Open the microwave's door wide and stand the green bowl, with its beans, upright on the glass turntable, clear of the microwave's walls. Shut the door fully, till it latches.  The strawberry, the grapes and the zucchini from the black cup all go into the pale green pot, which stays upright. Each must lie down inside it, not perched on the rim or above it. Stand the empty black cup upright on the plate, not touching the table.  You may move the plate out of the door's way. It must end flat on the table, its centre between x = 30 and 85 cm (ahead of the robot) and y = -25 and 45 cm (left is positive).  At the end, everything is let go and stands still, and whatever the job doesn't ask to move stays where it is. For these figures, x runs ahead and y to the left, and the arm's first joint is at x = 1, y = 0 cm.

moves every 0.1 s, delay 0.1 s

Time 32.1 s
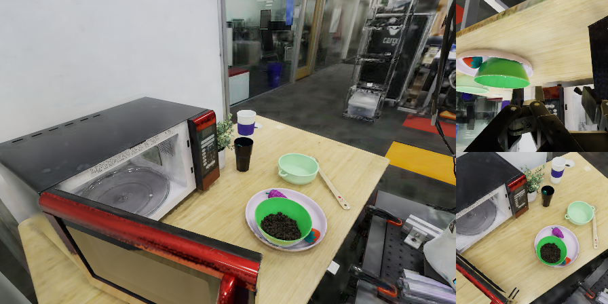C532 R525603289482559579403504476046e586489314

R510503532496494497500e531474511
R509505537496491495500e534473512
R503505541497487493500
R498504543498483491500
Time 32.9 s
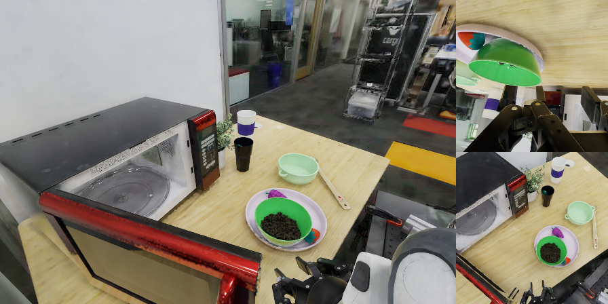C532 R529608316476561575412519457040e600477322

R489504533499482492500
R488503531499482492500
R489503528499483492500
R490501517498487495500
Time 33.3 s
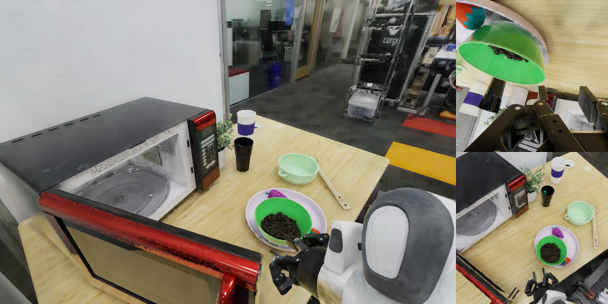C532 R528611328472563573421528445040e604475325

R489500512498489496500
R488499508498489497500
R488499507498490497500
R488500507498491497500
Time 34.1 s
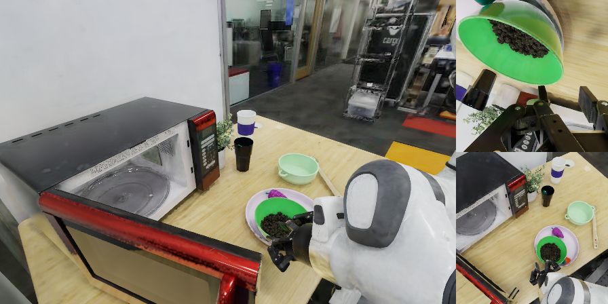C532 R528612338468565569431535436040e608473328

R488498501498493499500
R488498498498494500500
R488498496497495500500
R488497494497496501500
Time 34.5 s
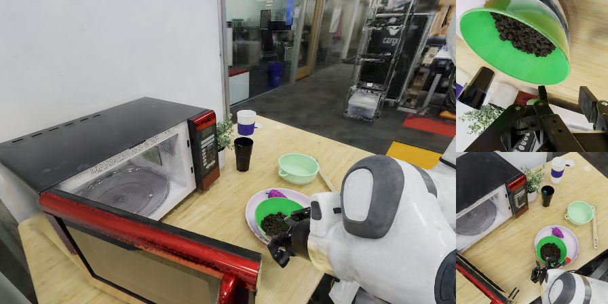C532 R528613340467565569434536434040e608473329

R488497493497496501500
R488497493497497501500
R488497493497497501500
R490497494498498501500
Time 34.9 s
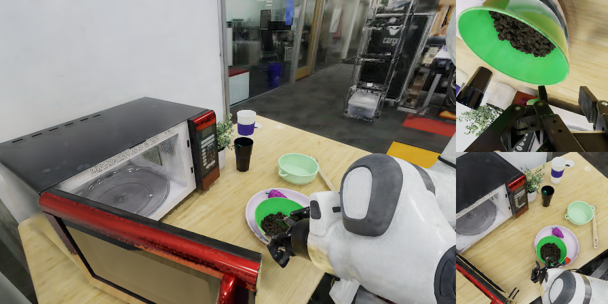C532 R527613340467566568435536433040e608473329

R491497496
R493498497
R495500498
R498501499
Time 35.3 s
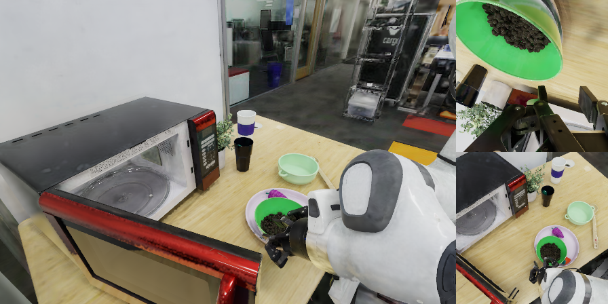C532 R525611339465566566436534431040e609472329

R500502499
R500503500
R501503499
R501503499
R501503499
R500503499
R500502499
hold
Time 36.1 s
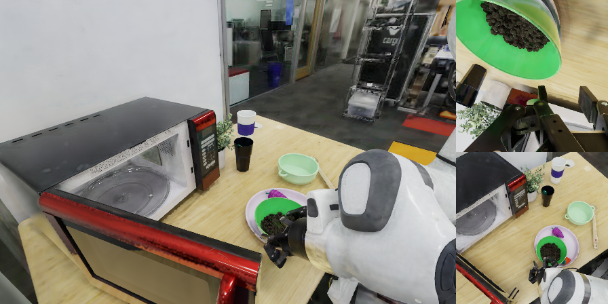C532 R525612339465566566436534431040e609472329

hold
hold
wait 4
R500511507
R499522513
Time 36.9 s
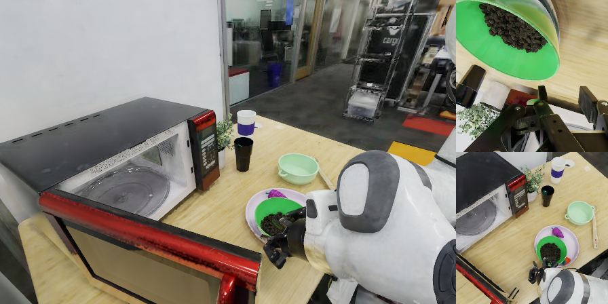C532 R524612338465567566436534431040e608473329

R498531518
R498537521
R497536519
R497532516
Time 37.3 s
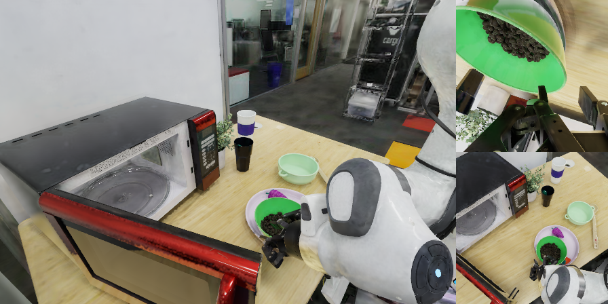C532 R524619343465567566437536431040e602476332

R496522510499501502490
R497512505499501502490
R497504503500501503492
R498500502500501503500
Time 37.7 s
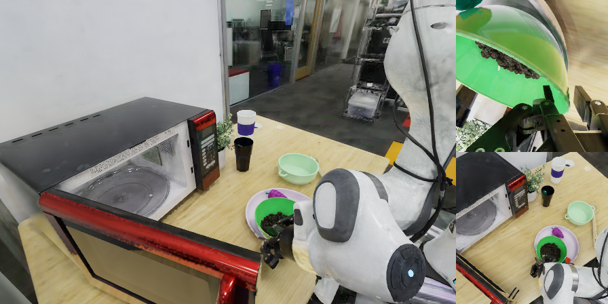C532 R524626346466567565437536431029e596479335

R499498502500501503500
R500498502
R500499502
hold
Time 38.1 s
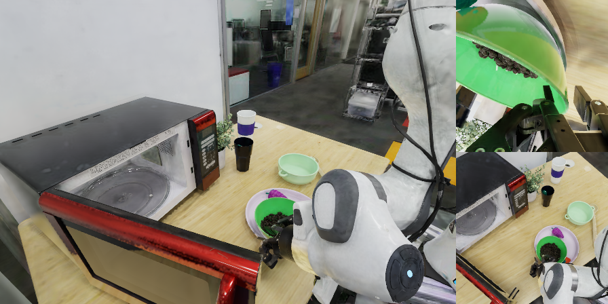C532 R523626346465567565436534431029e596480335

hold
hold
R502500499500500500470
R502500499500500500470
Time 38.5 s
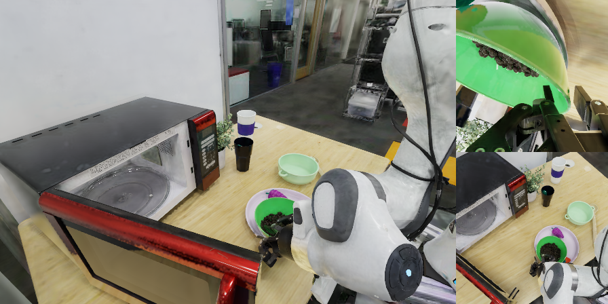C532 R523626347464567566436534431028e596480336

R502500499501500500473
R502500500501500499482
R502500500500500499491
R502500500500500499494
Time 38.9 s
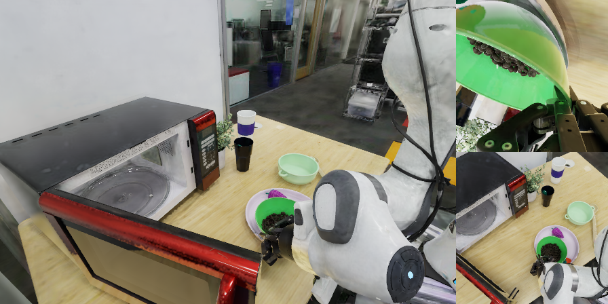C532 R523626347464566566436534431006e596480336

R501500500500500499494
R501500500500500499494
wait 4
R501492500
R501484500
R501471500
R500458500
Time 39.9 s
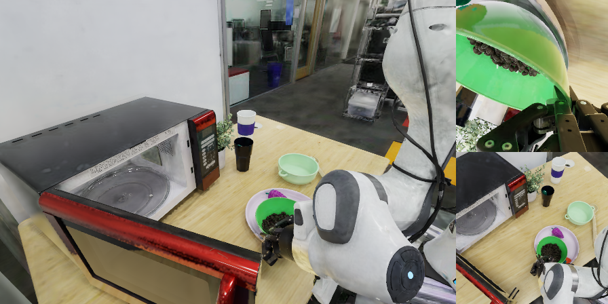C532 R524625347466566566436535432006e598478335

R500447500
R500441500
R502452501
R502466501
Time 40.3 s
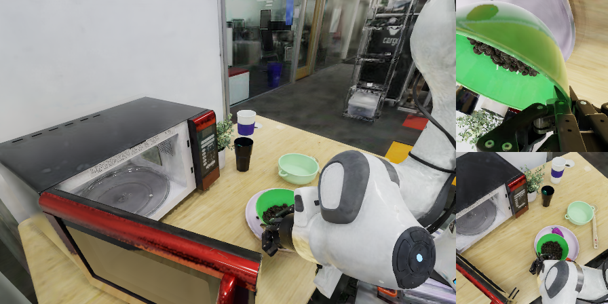C532 R523615346466567566436535432006e604475333

R503480500
R503489500
R501493499
R500493499
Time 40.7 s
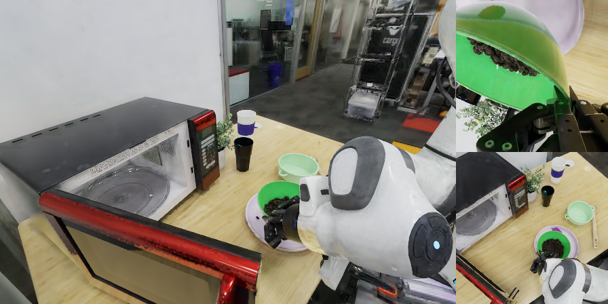C532 R524610347465566567436535432006e611472330

R499493499
R499493499
R500496500
hold
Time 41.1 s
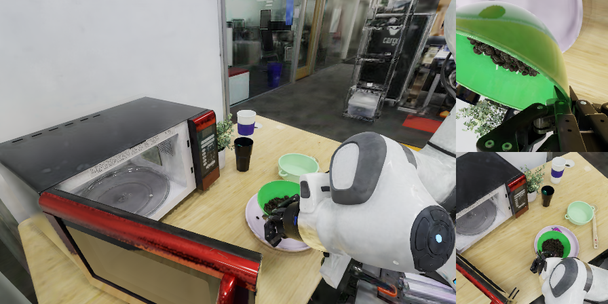C532 R523608346465566566436534431006e612471330

hold
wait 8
R484500497500495500494
R468498495500490500494
R468498496500490501494
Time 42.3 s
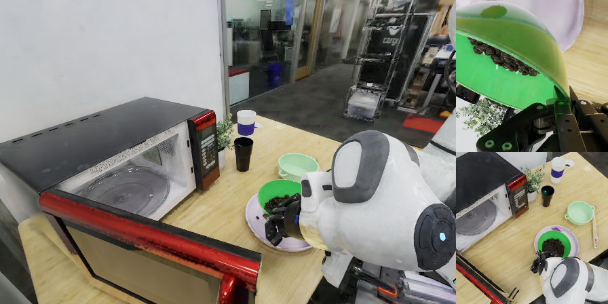C532 R523608346464566565437535430006e613471329

R458499496500488501494
R453500496500486500494
R446501495500484500494
R454502496500487500494
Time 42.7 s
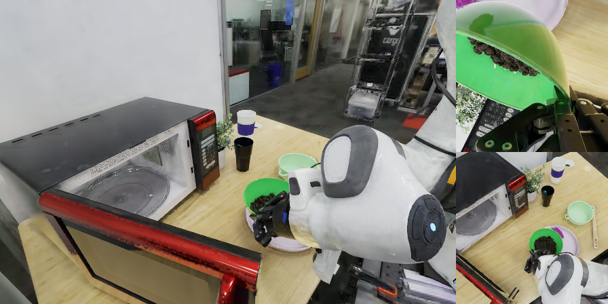C532 R514606344456566561445534424006e611472331

R453503496500486500494
R450503495500485499494
R445501494500483499494
R453502496500486500494
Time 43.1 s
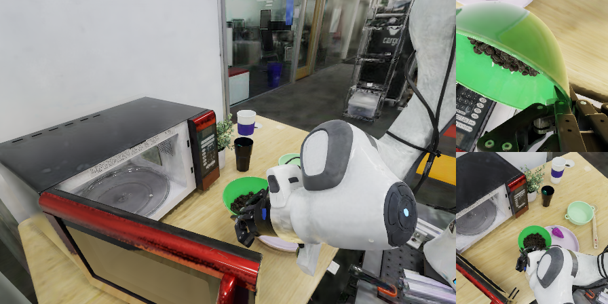C532 R500605342448566554458534416006e606474334

R452502496500486500494
R450503495500485500494
R445502493500483500494
R454503495500486500494
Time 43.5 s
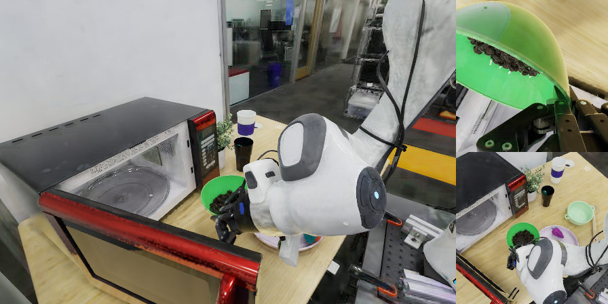C532 R488603340441566546469534411006e601477337

R452504497500487500494
R450505498500487500494
R445504498500485500494
R456506500500489500494
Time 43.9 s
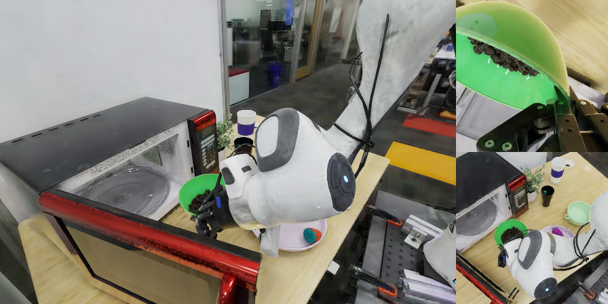C532 R478602339437567539479534408006e597480340

R455507503500490500494
R453508505500490500494
R450507505500490500494
R446508510500491501494
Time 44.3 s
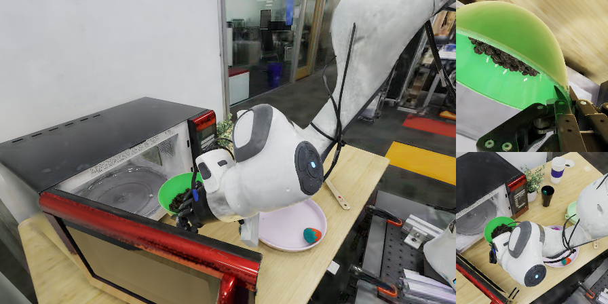C532 R465601340433567533488534407006e590485344

R444510513500492501494
R450511513500494500494
R450513516500495500494
R450513518500497500494
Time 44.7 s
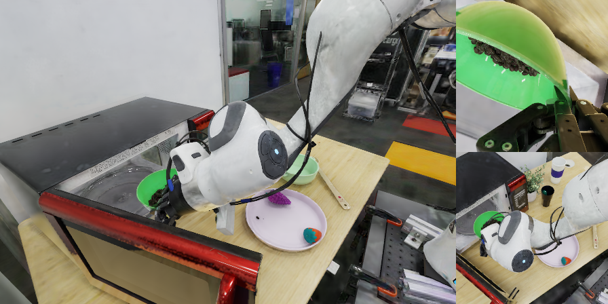C532 R454600343431566529493534406006e585491348

R457513516
R456514517
R455515518
R460514516
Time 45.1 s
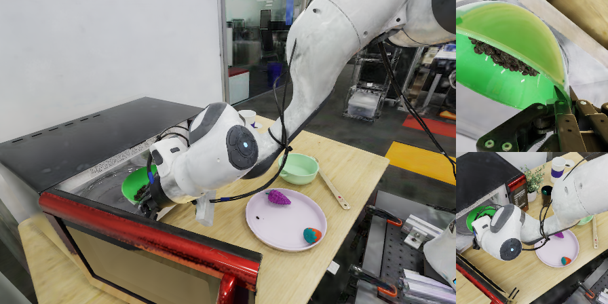C532 R442601348430566529494535406006e579498351

R458517517
R459519518
R467519514
R469522513
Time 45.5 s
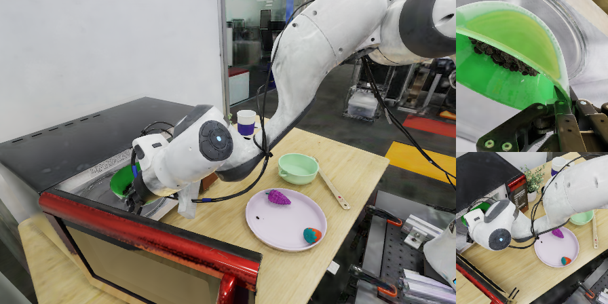C532 R431602354430566528494534406006e574507353

R472523512
R476522509
R479522508
R482523505
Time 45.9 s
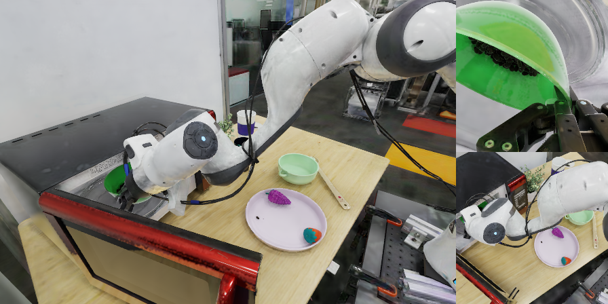C532 R426604358430566528494534406006e571513355

R484522504
R486521502
R488520500
R490521499
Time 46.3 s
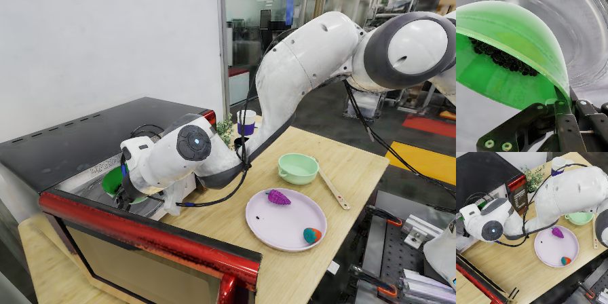C532 R423607360430566528495534406006e569518356

R491521499
R491522499
R493519498
R494517497
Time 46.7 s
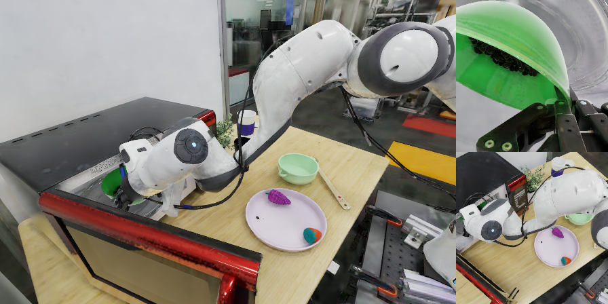C532 R421609361430566528495534406006e568521356

R495515497500500499524
R496513497500500499524
R497513497500500499523
R498514496500500499515
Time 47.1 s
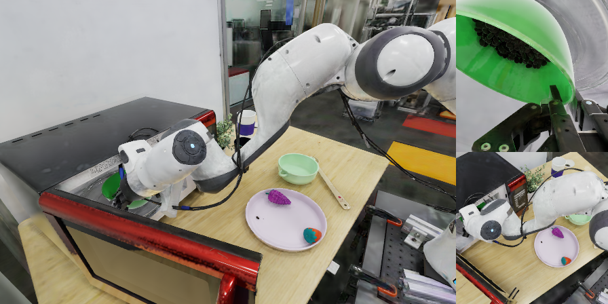C532 R420609361430566528495534406024e567523356

R499515497500500499506
R499512498
R500507501
R500502502
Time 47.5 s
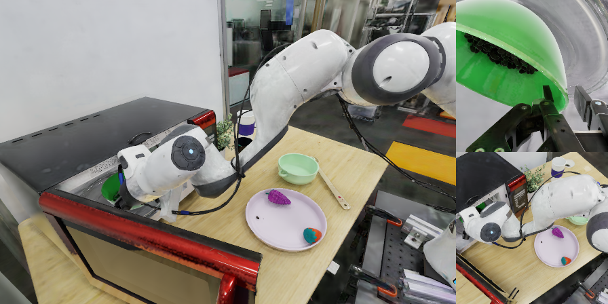C532 R420613359430566527495533406030e566525356

R500498502
R500497501
R501497501
R502499500
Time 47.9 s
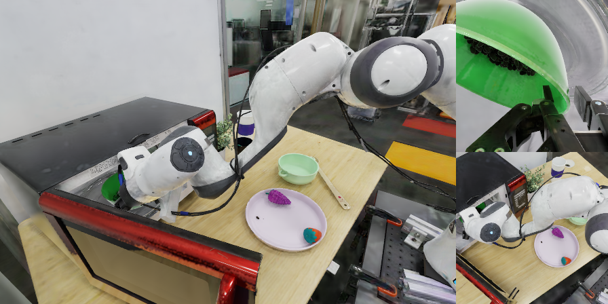C532 R419613360430566528495534406030e566525355

R502499500
R502499500
R502499500
R502499500
R502499500
R502499500
R502499500
R502499500
R502499500
R502499500
R502500500
R502500499
R502501499
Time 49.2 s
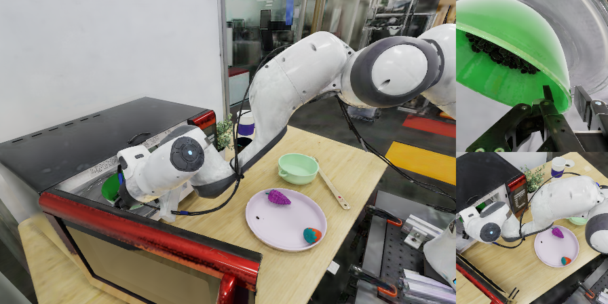C532 R419613360430566528495534406030e566525355

R502501499
hold
hold
hold
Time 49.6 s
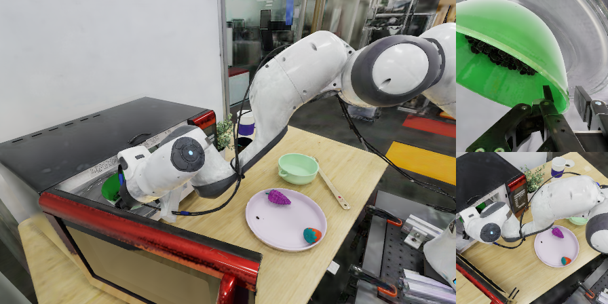C532 R420613360430566528495534406030e566525355

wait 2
R506489496
R512479492
R525469487
R537462484
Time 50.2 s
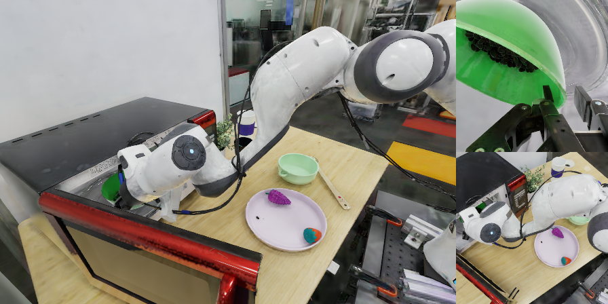C532 R421610357430566527495533406030e568520355

R547467485
R554475487
R558482489
R547489493
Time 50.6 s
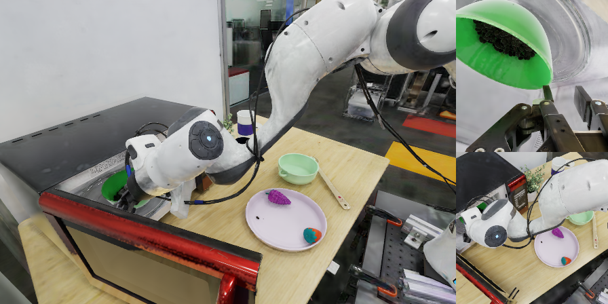C532 R433601353430566527494533406030e574506353

R546491491501501500500
R545491489500502501500
R548491485500503502500
R538491488501503502500
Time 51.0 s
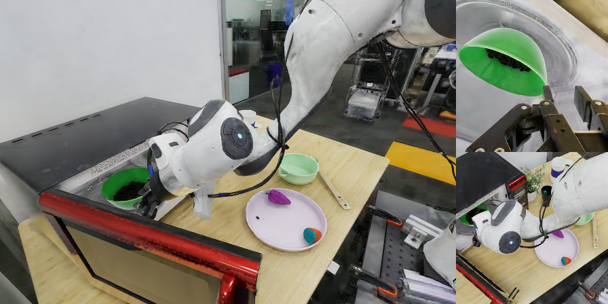C532 R444601351432567528492532405030e580497351

R538490488500505503500
R539490486500508504500
R542491483499510505500
R533491484500508505500
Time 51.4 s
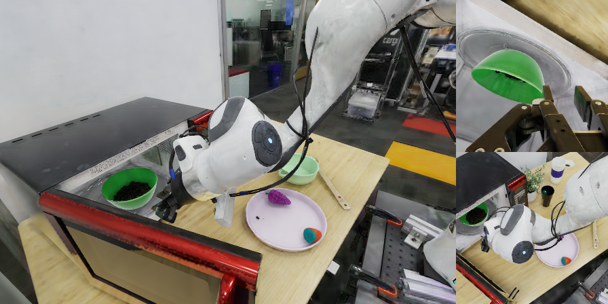C532 R459601348434568532483529406030e587488347

R533490483499509506493
R534490482499510507493
R538491480498512507495
R528490481500508506500
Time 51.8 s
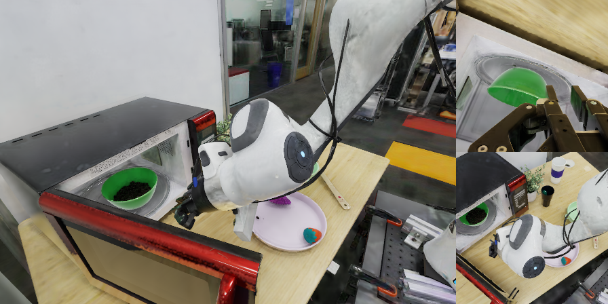C532 R469601346436567537472525407023e593483344

R529490480499509506500
R531489480498511507500
R536491478497513507500
R527490480498510506500
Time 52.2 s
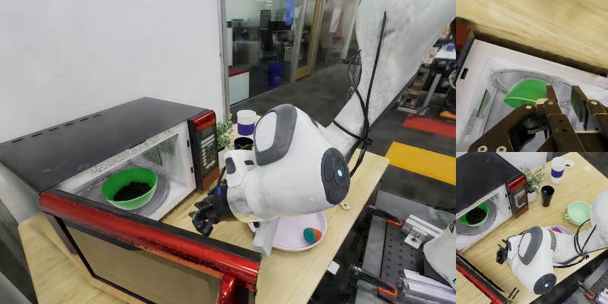C532 R483602343439566544458520412023e599478339

R528490479498510506494
R529489478498511506494
R534491476497512507495
R525490477498509506500
